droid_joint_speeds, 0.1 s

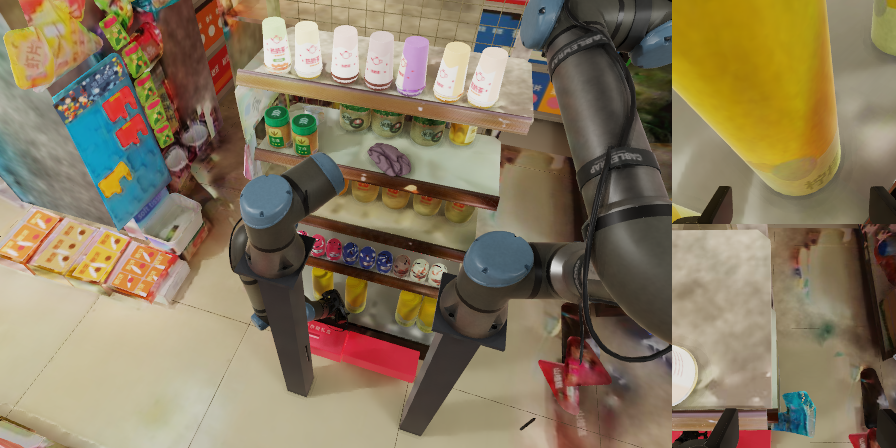R joints -73 -54 -111 -79 82 14, 372 -313 1273, 48 -2 -88, 1 -100 3, 88. L joints -28 -238 -41 -172 -45 291, 314 154 88, 62 -37 -69, -67 -70 -24, 88. Camera -538 -90 1732, 60 20 -77, 31 -95 0

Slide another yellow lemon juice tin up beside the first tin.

[0.00, 0.00, 0.00, 0.00, 0.00, 0.00, 0.00, 0.01, -0.02, 0.04, -0.06, -0.01, 0.01, 0.00]
